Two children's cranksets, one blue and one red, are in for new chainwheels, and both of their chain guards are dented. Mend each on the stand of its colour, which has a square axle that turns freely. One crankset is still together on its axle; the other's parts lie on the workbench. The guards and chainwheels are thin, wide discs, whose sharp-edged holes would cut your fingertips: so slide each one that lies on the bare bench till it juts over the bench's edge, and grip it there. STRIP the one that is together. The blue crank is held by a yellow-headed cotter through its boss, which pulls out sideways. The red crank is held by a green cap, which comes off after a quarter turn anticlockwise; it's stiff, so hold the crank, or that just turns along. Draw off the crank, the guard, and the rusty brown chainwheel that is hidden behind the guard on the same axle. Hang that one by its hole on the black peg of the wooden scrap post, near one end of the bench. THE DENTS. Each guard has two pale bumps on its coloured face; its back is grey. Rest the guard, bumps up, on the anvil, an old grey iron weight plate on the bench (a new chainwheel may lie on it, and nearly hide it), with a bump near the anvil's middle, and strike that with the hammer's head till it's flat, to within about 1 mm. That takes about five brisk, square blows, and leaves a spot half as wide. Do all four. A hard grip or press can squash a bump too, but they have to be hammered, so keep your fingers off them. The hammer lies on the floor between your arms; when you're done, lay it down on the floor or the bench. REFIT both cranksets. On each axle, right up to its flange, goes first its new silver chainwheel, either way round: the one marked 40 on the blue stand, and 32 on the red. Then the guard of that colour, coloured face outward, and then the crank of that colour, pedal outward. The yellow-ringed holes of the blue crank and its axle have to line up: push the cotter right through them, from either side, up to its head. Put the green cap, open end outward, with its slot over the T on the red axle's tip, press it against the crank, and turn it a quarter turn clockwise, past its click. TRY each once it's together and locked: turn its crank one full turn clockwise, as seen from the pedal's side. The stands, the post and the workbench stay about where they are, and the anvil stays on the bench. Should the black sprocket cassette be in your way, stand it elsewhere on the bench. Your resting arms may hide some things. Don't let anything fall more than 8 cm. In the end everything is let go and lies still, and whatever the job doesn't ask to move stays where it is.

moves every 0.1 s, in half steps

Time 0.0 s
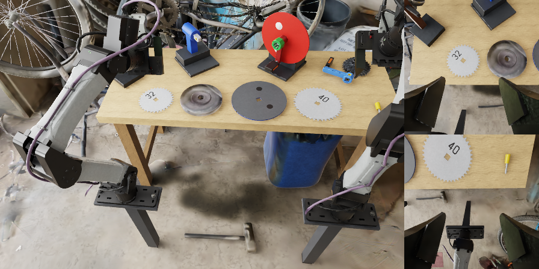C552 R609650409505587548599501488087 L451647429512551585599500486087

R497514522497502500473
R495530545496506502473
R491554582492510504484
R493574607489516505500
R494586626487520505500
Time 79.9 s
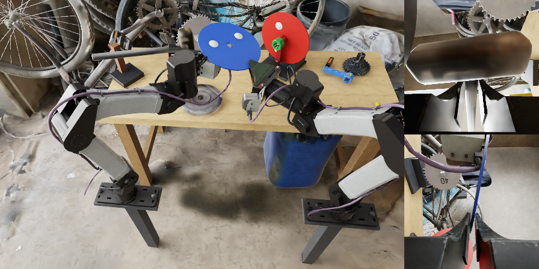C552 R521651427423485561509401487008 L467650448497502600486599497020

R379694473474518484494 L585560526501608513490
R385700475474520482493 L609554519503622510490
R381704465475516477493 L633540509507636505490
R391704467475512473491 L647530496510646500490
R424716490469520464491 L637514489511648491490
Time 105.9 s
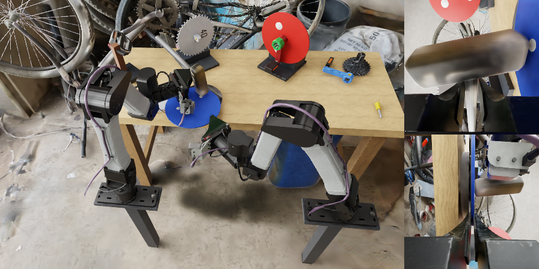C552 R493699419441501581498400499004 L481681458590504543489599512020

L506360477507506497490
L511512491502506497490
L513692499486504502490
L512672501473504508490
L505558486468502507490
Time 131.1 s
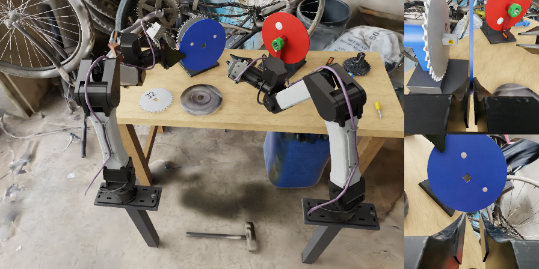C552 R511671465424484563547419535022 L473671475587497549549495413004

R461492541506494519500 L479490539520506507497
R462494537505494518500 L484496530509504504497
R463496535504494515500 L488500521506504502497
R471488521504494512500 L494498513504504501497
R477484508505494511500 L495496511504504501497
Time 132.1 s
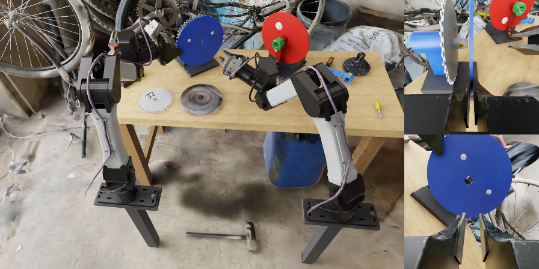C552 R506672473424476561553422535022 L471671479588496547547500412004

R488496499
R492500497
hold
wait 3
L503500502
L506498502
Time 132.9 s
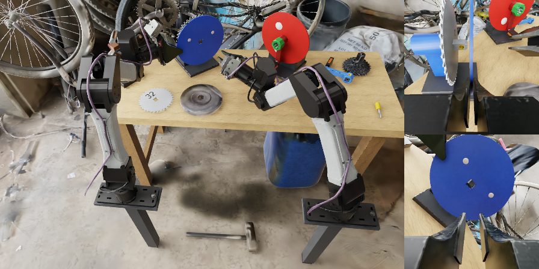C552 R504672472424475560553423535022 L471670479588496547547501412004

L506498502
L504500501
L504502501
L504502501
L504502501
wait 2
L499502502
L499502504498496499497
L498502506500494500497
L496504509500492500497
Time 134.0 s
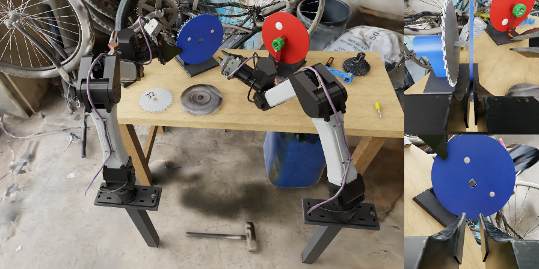C552 R504672472424475560553423536022 L470670480588496547547502412004

L495504511500490500497
L494504513500490500497
L496504509500492500497
L497504508500494500497
L498502506
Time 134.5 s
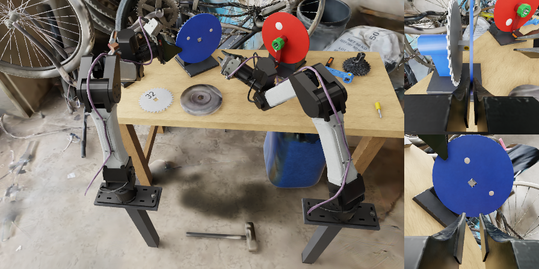C552 R504672472424475560553423536022 L470670481587496550550502413004

L499502504
L499502504
L499502504
hold
hold
hold
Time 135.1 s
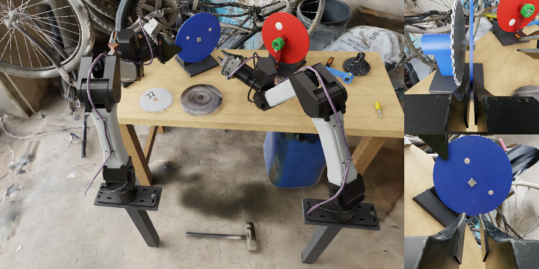C552 R504672472424475560553423536022 L469670482585496552552502415004

hold
L502500497
L502500497
L502500497
L502500497
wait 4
L495502504
L490504507502502497497
L487506515503502495497
L485506518505504493497
L485506521504504491497
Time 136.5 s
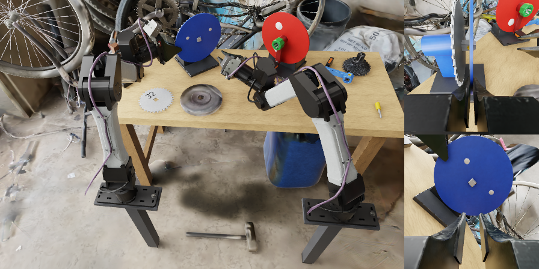C552 R504672472423476560552423536022 L469671482587493549549505413004

L484506523501504488497
L486504520499500492497
L490502515496498495497
L490500510493498495497
L490500510493496495497
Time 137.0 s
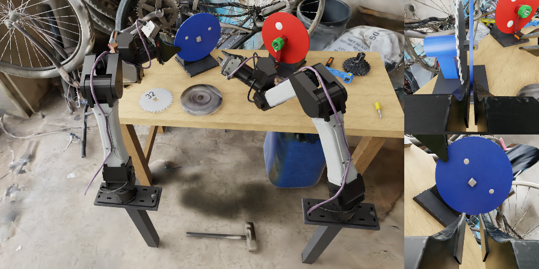C552 R504672472423476560552423536022 L468672484588490547548506412004

L489500512493496495497
L490500510495498497497
L493500510
L494500508
L497500505
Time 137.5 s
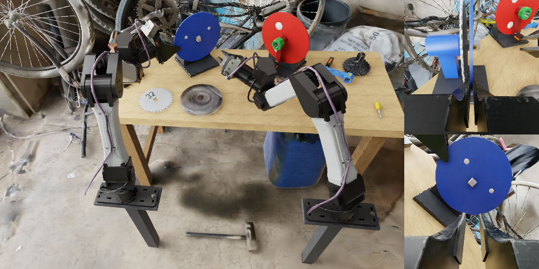C552 R504672472423476560552423536022 L468672485588489547547503412004

L498500503
hold
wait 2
L498500503500498500528
L499500502500498500528
L500502500500498500522
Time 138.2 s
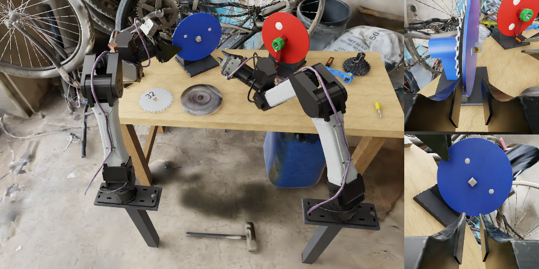C552 R504672472423476560552423536022 L468671486587488548549504413030

L500508497
L501510496
L501510496
L501510496
L485512487
L469514478
L459514471
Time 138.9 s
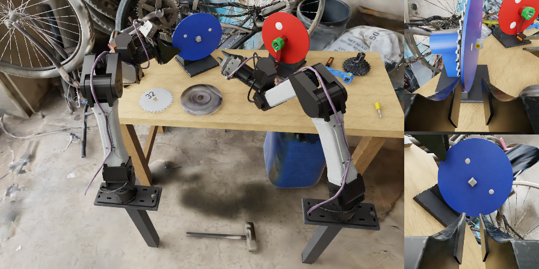C552 R504672472423476560552423536022 L465673485586489550550503414031

L454504468
L472490470
L491482471504508501500
L504476473504510501500
L506478475502510501500
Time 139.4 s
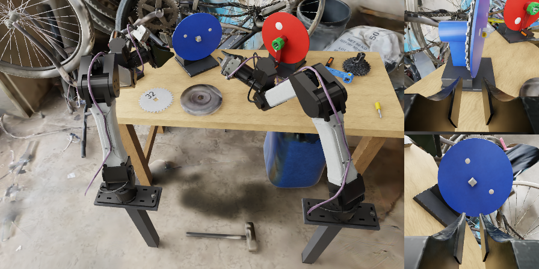C552 R504672472423476560552423536022 L460675484585489552552502415031

L506478475502510501500
L505478476502508501500
L502480480502506501500
L502486487
L499496494
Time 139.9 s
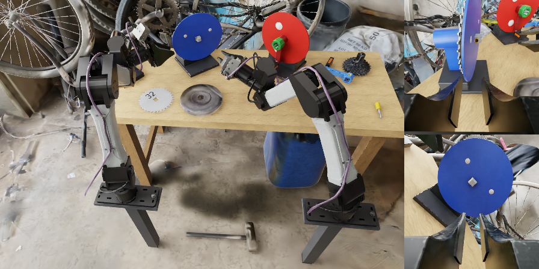C552 R504672472423476560552423536022 L461672481587489548549505413031

L498506499
L497510500
L499508502
L499506502
L499506502
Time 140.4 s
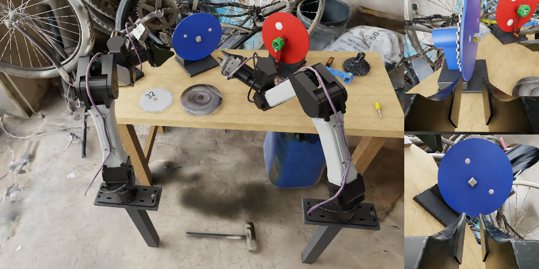C552 R504672472424476560552423536022 L461672481587489548549504413031

L498504503
L499504502
hold
hold
hold
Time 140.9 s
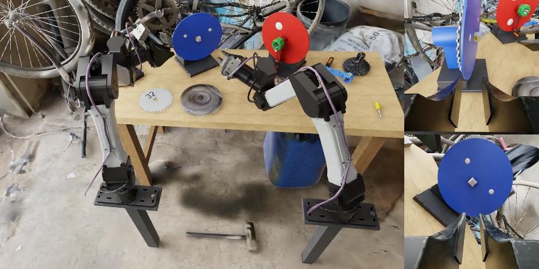C552 R504672472424476560552423536022 L461672481587489548549503413031

hold
R528506495496500502514
R554512489493502503514
R595516474489500505509
R625492466491500509500
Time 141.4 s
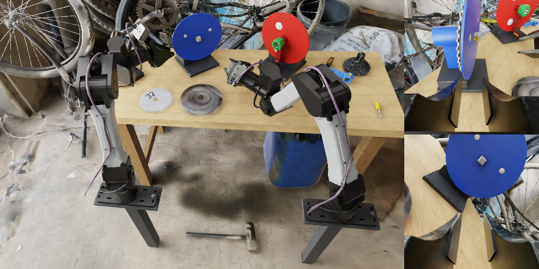C552 R514683470425485565552425542035 L461672481587490548549503413031

R643470457492500511500
R642462448490496510500
R636466442484494506500
R632478441476492500500
R631492446466494493500
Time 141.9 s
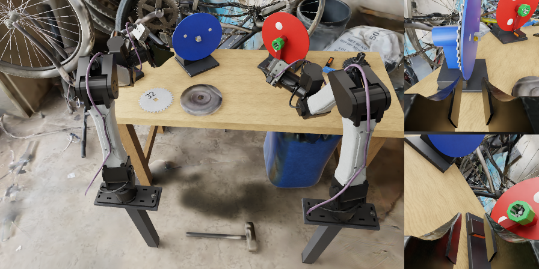C552 R548680463432492573557432545035 L461672481587490548549503413031

R630510448455494488500
R630528452441496483500
R633544454432498479500
R632546469425500474500
R636536481422502472500
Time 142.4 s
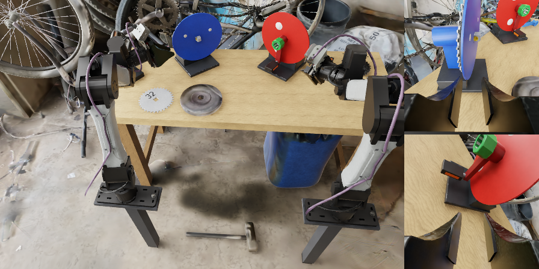C552 R582679460442524578555441559035 L461672481587490548549503413031

R633532491418504471500
R634540497410506471500
R634566501403510471500
R636584495399516470500
R604588481406516473500
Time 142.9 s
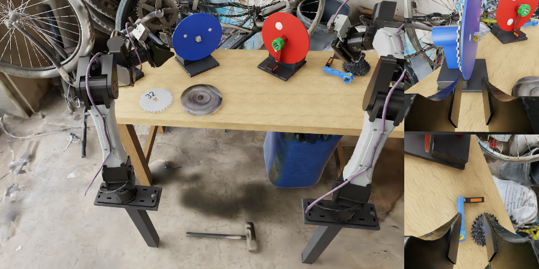C552 R611676472461563567552455573035 L461672481587490548549503413031

R570586466417514478500
R531584453435510488500
R509574460453506494500
R493568468466502500500
R486558488479498502500
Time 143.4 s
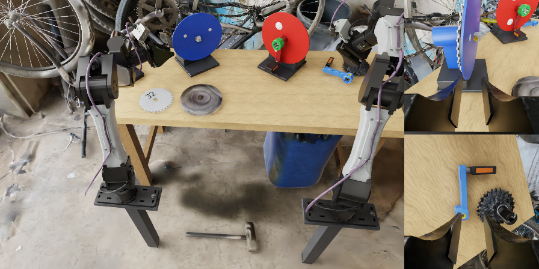C552 R620686468473583549554471579035 L461672481587490548549503413031

R483544500488496504500
R482534502491496506500
R483530500491496506500
R484530501493496507500
R484530501493496507500
R483530500493496507500
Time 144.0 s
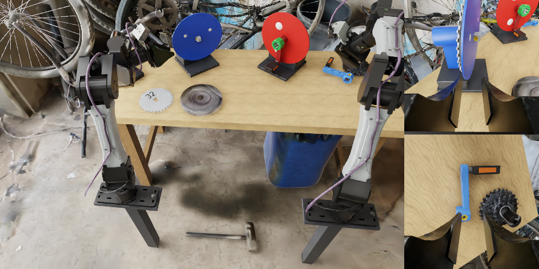C552 R619688468473584547554472580035 L461672481587490548549503413031

R484526501493496507500
R486518500494496505500
R490508497
R493492500
R496484502
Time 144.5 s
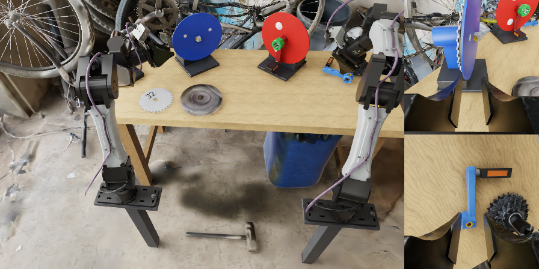C552 R618692468472586543553477581035 L461672481587490548549503413031

R496484502
R496490502
R497496500
R500496500
R500496500
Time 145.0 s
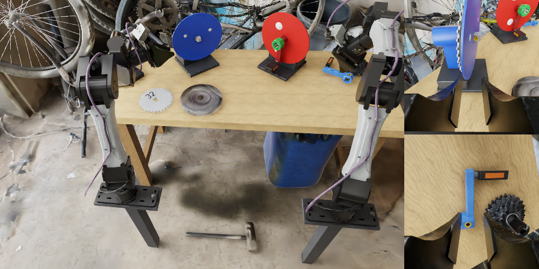C552 R617691469470585544553476581035 L461672481587490548549503413031

R500496500
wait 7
R501514508
R501532516501502498500
R498540516
R496550519
R495544521
R497538525504502498500
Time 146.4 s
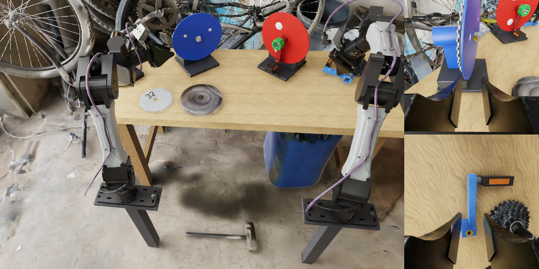C552 R616695470470585544552476582035 L461672481587490548549503413031

R496538519
R495540514500504500500
R499532509
R503520510
R504516508500506500500
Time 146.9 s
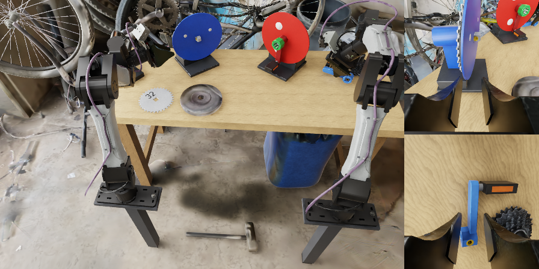C552 R614698471469585544551476583035 L461672481587490548549503413031

R504516508500506500500
R505518506500506500500
R505518506499506502500
R505516503
R503510502
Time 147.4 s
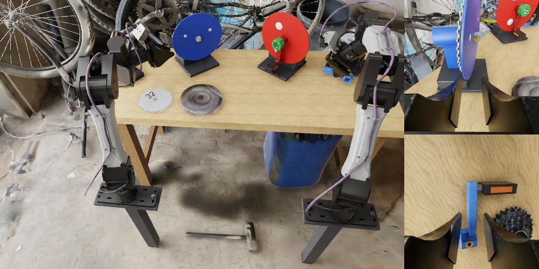C552 R615699472470584545552475582035 L461672481587490548549503413031

R503512502
R503512500
R503512500
R502512497
R502510497
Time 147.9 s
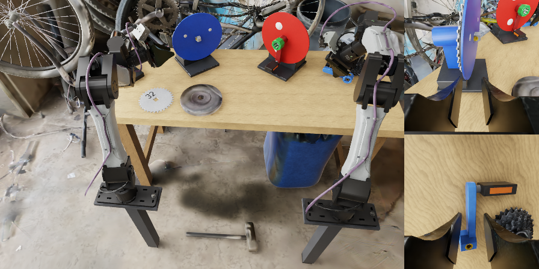C552 R615700472470584545553476581035 L461672481587490548549503413031

R501506498
hold
hold
R503500500500500497465
R503498500500500497465
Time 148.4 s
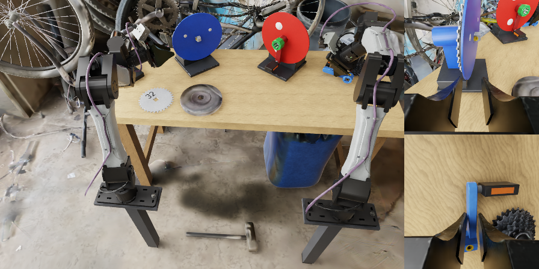C552 R615701472470584544553476581015 L461672481587490548549503413031

R503498500500500497483
R501498498500500497490
R501498498500500497489
R501498498501500498489
R501482498
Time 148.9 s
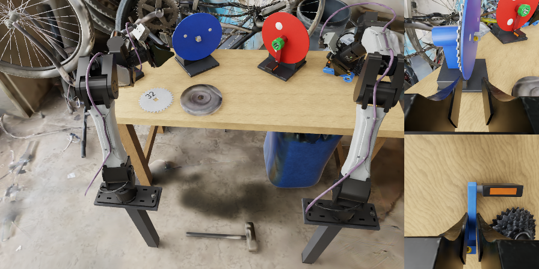C552 R615701472470585544553476581012 L461672481587490548549503413031

R500466500
R498452499
R499440502
R496450499
R494466498
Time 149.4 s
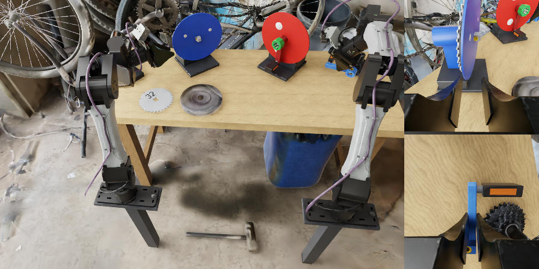C552 R616695472472585545554475581012 L461672481587490548549503413031

R493482495
R494482498
R496480502
R495478504
R497480505
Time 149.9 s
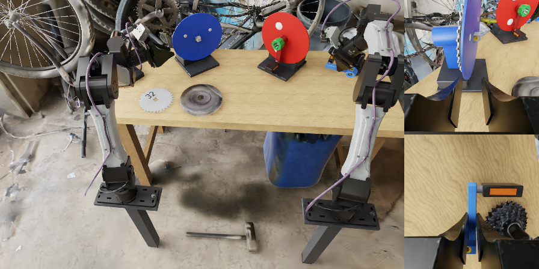C552 R615695471472585544554476581012 L461672481587490548549503413031

R496486502
R496490502
R494492501
R494492501
R496494502
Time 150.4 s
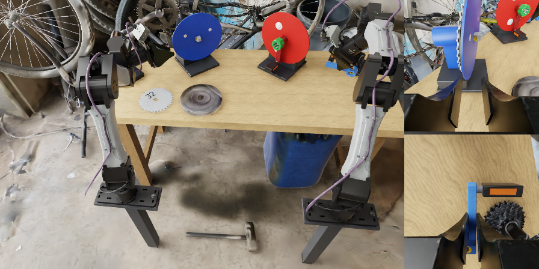C552 R615694472472585544554476581012 L461672481587490548549503413031

R496496502
R496496502
R496496502
R497496500
R497496500
R499496502
hold
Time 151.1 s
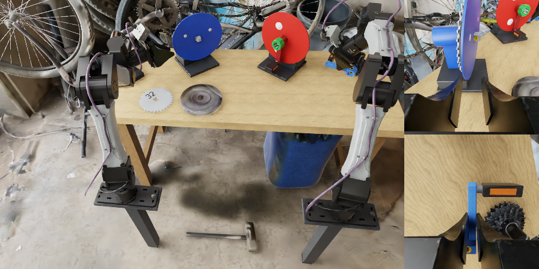C552 R615694472471585544553476581012 L461672481587490548549503413031

hold
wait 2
R503488475501494498490 L498496472500502503540
R505478452502488497490 L494492442498502506540
R499472426503482492490 L511476395498510516525
R491452415509478487490 L527448365503520524500
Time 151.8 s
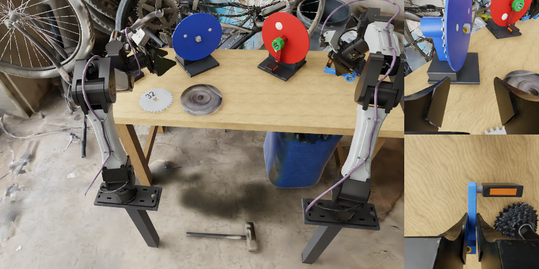C552 R612695464468586539548480585012 L461672471588494548548502412071

R479440409515474479490 L559434351504534532500
R467438411518470471490 L582446350498546538500
R441448407519464459490 L609472349487556540500
R417456407520462448490 L614482353480560542500
R394464418521462439490 L616478342478564545500
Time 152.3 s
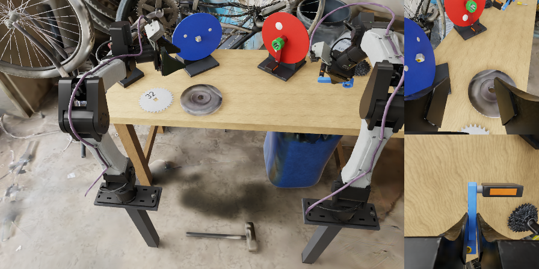C552 R597686443472588537524469592012 L476658449596511524523515404071

R391462433523468436490 L618464326480568549500
R395462455529474435490 L620454313483572552500
R399466466531480436490 L618458309482574556500
R402468470535486437490 L602490327477568557500
R405464472539490437490 L583518348473562559500
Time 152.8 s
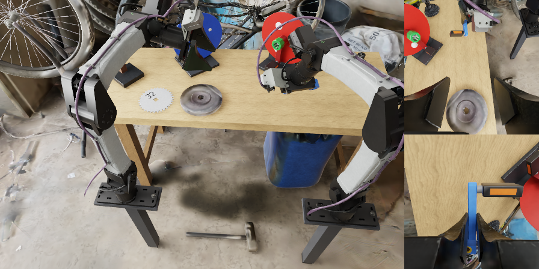C552 R563681430488589543480455587012 L501643423593533484477517404071

R407456476547492437490 L546542386474542550500
R409448480552494441490 L517552421477524540500
R409446483556494442490 L503548443483512527500
R403446488559494441490 L511532461488506516500
R396444490563492442490 L514520470491506509500
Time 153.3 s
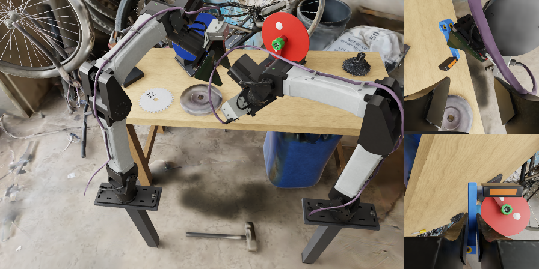C552 R534676419503578562444449566012 L507648412582548469462505408071

R390436489568490445490 L509516477493504507500
R402434487567492450490 L505508486492502504500
R408434489568492452490 L504506488492502504500
R430438495560494459490 L505506486493502503500
R450442499554496465490 L505506486493502503500
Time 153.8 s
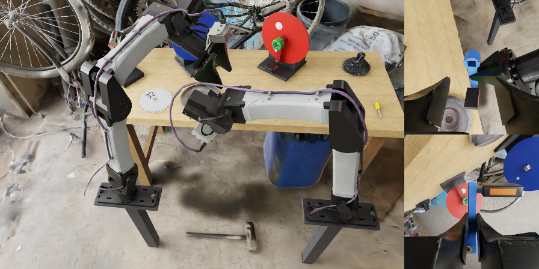C552 R509672413506557582422451540012 L507649412581549468461504408071

R480448508543504474490 L504506488493502503500
R501454513534508483490 L501506491493502503500
R513462516528510488490 L501506496
R517468514524510490490 L501506496
R515472513521510491490 L501504496
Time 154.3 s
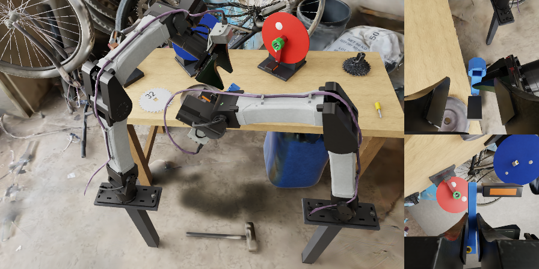C552 R506669413507550586419452534012 L508650411581549467461503408071

R516474512521510491490 L499500494
R516476512519510491490 L499498494
R513482509516508492490 L498496496
R511486508512508494490 L500494497
R509490504509506494490 L501494498
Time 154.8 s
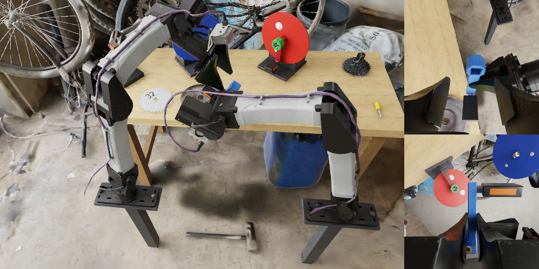C552 R507667414511544589418453533012 L508650411580549466461501408071

R508492503507504497490 L501494498
R506494502 L501494498
R504496501 L500496500
hold
hold
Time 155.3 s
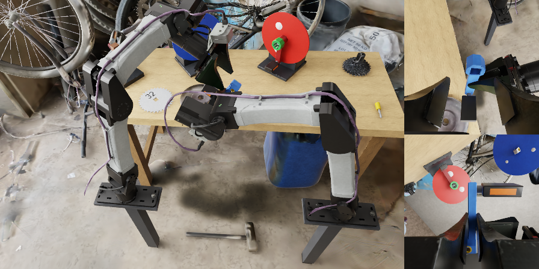C552 R507666414512541590418453533012 L508650410581548466461501408071

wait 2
L502500501510502497500
L503498502516502494500
L503502500519504494500
L501504498522506493500
L500504497523508492500
L498506496525508493500
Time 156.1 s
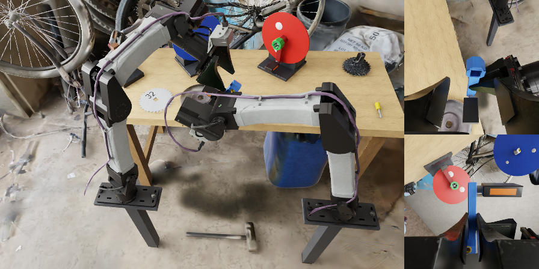C552 R507666414512542590418453533012 L509650410581547466458507409071

L501510496523508495500
R500496500 L503516495522508496500
R500494500 L511522495516504499500
R500494500 L516528494512502501500
R502492501 L515530489508500503500
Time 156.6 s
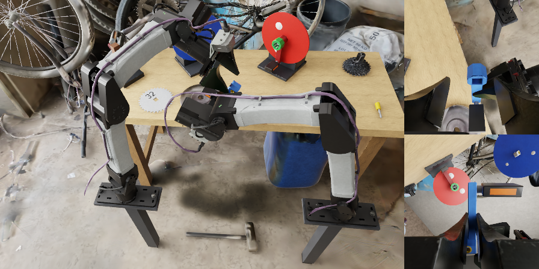C552 R507667414512543590418453533012 L512652409582546465454515413071

R502492501 L514530483504500505500
R503490502 L505526486501496508500
R503488502 L498522489500496510500
R503490502 L491522491500494510500
R503490502 L489522492499496509500
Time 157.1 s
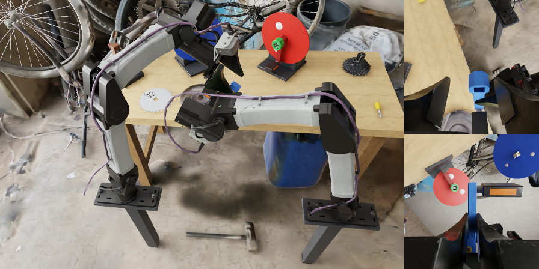C552 R507667413511543589418454533012 L515653408582545465453517413071

R503490502 L489522492499496509500
R503490502 L490522490499496509500
R503490502 L490522490499496509500
R503490502 L489522492500496510500
R503492502 L489522492500496510500
